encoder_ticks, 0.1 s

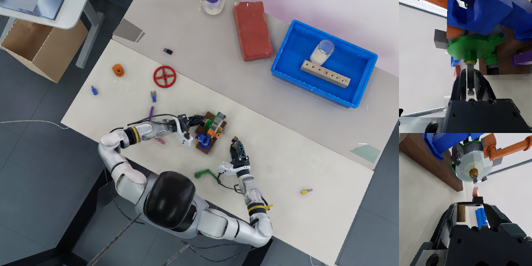R joints -13 -60 47 -2 -24 -13 -21, 291 -111 56, 77 61 -17, 34 -16 93, 48. L joints -37 55 -59 -1 23 -9 5, 324 38 77, 62 -74 -27, -32 7 -94, 12. Camera 49 -72 1468, 16 7 -98, 40 -91 0
1899,1365,2577,2029,1773,1897,1810,48,1622,2679,1377,2041,2310,1943,2107,12

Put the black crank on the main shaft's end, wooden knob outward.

1865,1384,2591,2040,1744,1894,1829,4,1622,2678,1380,2041,2307,1941,2111,0
